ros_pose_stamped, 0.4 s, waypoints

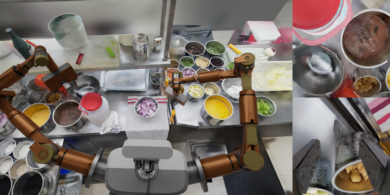R 470 -194 115, 26 -13 -96, 57 82 4, 32. L 389 462 338, -10 -10 -99, -72 70 0, 83. Camera -134 -2 1154, 51 1 -86, 3 -100 0
right_pose: {position: {x: 0.4705, y: -0.1939, z: 0.1152}, orientation: {x: 0.297, y: 0.944, z: -0.025, w: 0.145}}
right_gripper: {position: 0.0322}
left_pose: {position: {x: 0.3885, y: 0.4616, z: 0.3382}, orientation: {x: 0.387, y: -0.920, z: 0.026, w: 0.063}}
left_gripper: {position: 0.0834}

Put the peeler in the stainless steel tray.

right_pose: {position: {x: 0.4737, y: -0.2003, z: 0.1093}, orientation: {x: 0.259, y: 0.953, z: -0.041, w: 0.149}}
right_gripper: {position: 0.0320}
left_pose: {position: {x: 0.3883, y: 0.4592, z: 0.3362}, orientation: {x: 0.385, y: -0.920, z: 0.027, w: 0.062}}
left_gripper: {position: 0.0840}
